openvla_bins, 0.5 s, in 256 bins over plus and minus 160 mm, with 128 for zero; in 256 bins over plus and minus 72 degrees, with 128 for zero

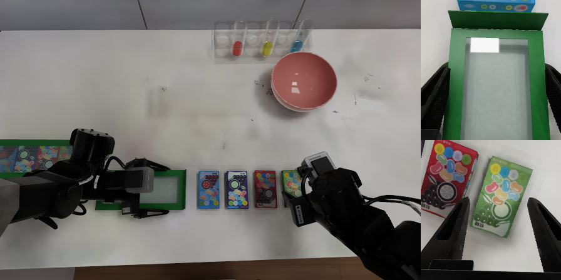R 187 105 575, -20 -19 96, 94 -30 14, 56. L -102 109 601, 79 18 59, 1 95 -31, 87. Camera 622, 0 -31 -95

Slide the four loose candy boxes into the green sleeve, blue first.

151 129 133 143 91 64 132 128 128 128 128 128 128 214
